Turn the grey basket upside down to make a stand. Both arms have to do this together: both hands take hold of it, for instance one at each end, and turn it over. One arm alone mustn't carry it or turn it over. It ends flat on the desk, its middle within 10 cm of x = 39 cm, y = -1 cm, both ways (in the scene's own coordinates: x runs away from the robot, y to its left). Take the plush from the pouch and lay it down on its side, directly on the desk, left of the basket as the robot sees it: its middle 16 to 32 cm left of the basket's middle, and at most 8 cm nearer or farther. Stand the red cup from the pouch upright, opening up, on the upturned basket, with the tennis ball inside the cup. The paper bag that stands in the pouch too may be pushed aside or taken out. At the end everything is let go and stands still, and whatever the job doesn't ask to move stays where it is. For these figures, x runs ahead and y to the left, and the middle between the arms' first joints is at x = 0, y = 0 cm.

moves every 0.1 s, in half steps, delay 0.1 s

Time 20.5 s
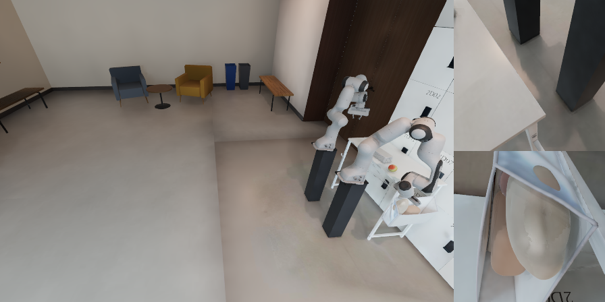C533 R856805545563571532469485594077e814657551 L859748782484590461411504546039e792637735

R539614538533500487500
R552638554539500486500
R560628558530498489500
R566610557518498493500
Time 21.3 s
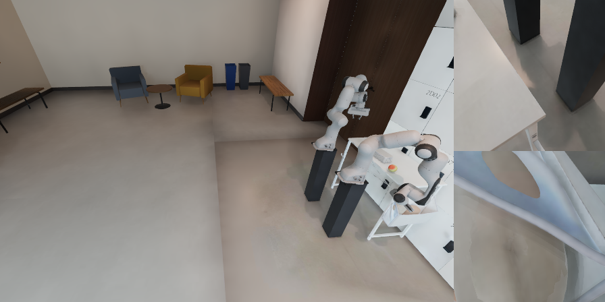C533 R867829556568558545468469590077e826682539 L859748782484590461411504546039e792637735

R514530501
R510528500
R508522502
R508516502
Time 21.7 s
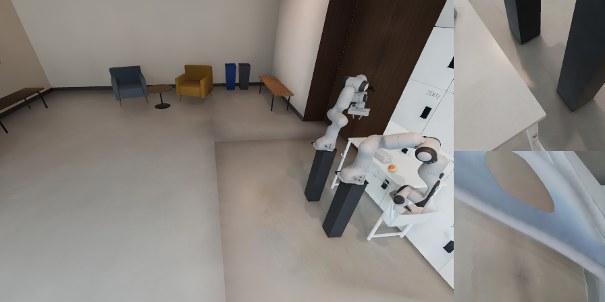C533 R869834557568558545467469589077e828687538 L859748782484590460411505546039e792637735

R508516494
R509518486
R507520482
R507522480
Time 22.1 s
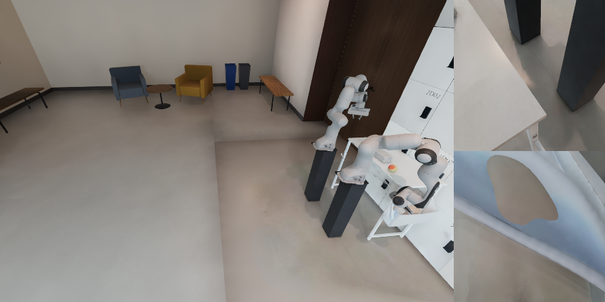C533 R869837556568558544468470590077e829690537 L859748782484590460411505546039e792637735

R505516486500500500495
R504508492502498498495
R504502498502498498492
R504498500502498498492
